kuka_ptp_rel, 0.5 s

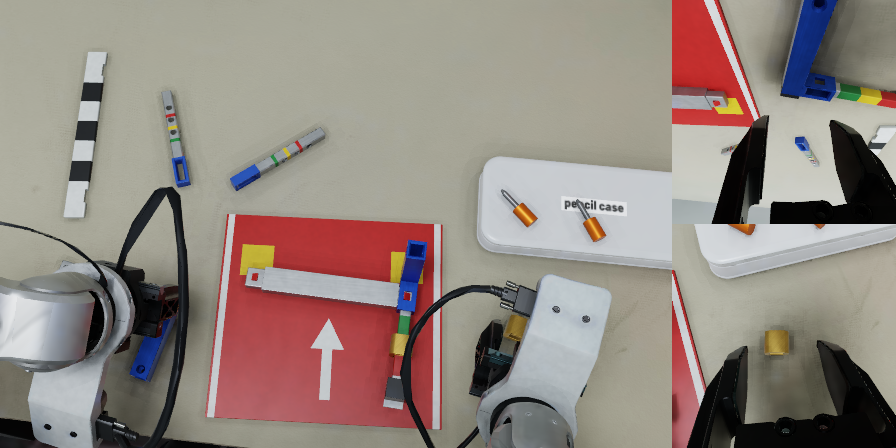R joints -15 -8 -16 -40 71 92 -64, 271 -153 48, 71 -6 -70, -8 -100 1, 46. L joints -50 82 -60 -35 48 -23 -56, 232 167 57, 37 -5 -93, -1 100 -6, 42. Camera 99 -29 689, 34 8 -94, 23 -97 0

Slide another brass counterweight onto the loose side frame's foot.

R: PTP_REL {A1 0.84, A2 -0.44, A3 3.02, A4 1.49, A5 5.83, A6 -6.26, A7 -10.58}
R: GRIP(45.7)
L: PTP_REL {A1 2.75, A2 1.10, A3 -1.18, A4 -5.94, A5 5.82, A6 1.64, A7 -1.47}
L: GRIP(42.1)
